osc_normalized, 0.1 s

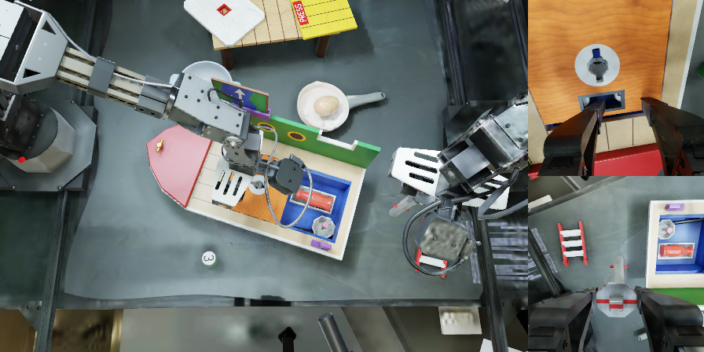R -154 -231 218, -1 0 -100, 33 94 -1, 38. L -100 70 72, -13 3 -99, -94 31 13, 35. Camera -313 20 825, 30 -1 -95, 0 -100 1

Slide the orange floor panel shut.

[0.000, 0.000, 0.000, 0.000, 0.000, 0.000, 0.15, 0.004, 0.012, 0.001, 0.000, 0.000, 0.000, -0.10]
